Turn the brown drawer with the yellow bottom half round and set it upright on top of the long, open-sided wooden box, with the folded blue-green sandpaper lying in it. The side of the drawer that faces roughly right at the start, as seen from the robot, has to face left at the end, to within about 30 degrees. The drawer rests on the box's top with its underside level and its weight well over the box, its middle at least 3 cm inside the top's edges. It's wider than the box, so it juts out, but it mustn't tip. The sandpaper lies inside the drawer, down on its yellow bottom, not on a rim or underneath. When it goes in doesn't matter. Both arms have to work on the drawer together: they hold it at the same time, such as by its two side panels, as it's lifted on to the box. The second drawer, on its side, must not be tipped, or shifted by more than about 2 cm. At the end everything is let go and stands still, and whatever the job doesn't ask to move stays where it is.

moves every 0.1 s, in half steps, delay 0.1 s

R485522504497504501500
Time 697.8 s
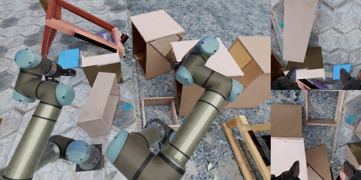C556 R564657395496589546400501490087 L397659385496588548400499494087

R471544507496510502500
R445582516491518503500
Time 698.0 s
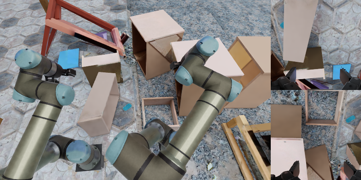C556 R563658395497589546400501491087 L397659385496588548400499494087

R433604519489524505500
R419622522485528507500
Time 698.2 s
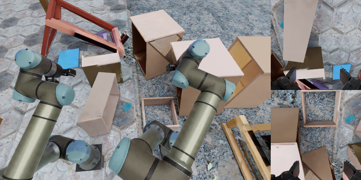C556 R557667397499590543400500498087 L397659385496588548400499494087

R419624522485528507500
R416626522485528507494
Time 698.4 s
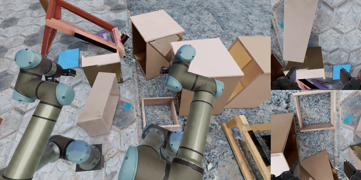C556 R550678399500592540400498507087 L397659385496588548400499494087

R416628522487528505494
R416628522487530505493
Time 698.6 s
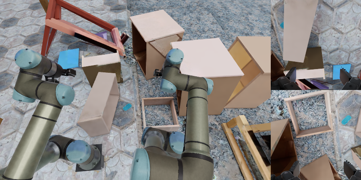C556 R543689401502594535401496515084 L397659385496588548400499494087

R416628522484530506500
R416628522484530506500
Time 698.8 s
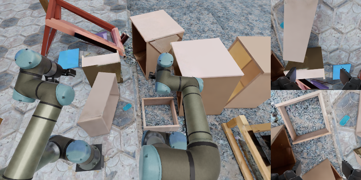C556 R535700403503595531403495525081 L397659385496588548400499494087

R416628522485528507500
R416626522487528505500
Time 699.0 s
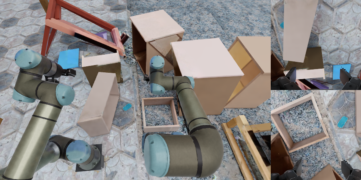C556 R527712405504597526406495534080 L397659385496588548400499494087

R416626522487528505500
R418628521485530504495
